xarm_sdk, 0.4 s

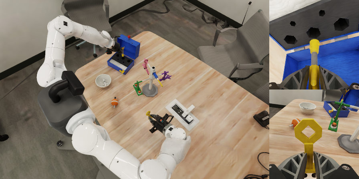R 347 -211 178, -3 87 -49, 99 10 11, 12. L 554 393 147, 57 -1 -82, 4 100 1, 13. Camera 44 -447 1146, 31 41 -86, 79 -61 0
right.set_servo_cartesian([347.0, -211.4, 177.9, 166.9, -59.8, 106.9])
right.set_gripper_position(120)
left.set_servo_cartesian([553.7, 392.8, 147.5, 179.3, 35.1, 177.3])
left.set_gripper_position(137)

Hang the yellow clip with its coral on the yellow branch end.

right.set_servo_cartesian([347.7, -211.8, 178.2, 166.9, -59.9, 106.8])
right.set_gripper_position(45)
left.set_servo_cartesian([525.0, 360.8, 156.2, 182.8, 27.9, 182.2])
left.set_gripper_position(70)
